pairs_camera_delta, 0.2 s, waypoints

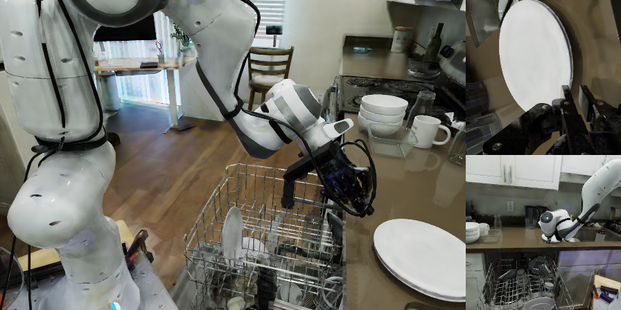R 298 124 673, 55 83 -10, -52 44 73, 15. Camera 493, 1 -88 -48

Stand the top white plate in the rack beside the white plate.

position x=+2 y=+4 z=-1 rotation rx=-0.2 ry=+0.1 rz=+0.1 grip=+1
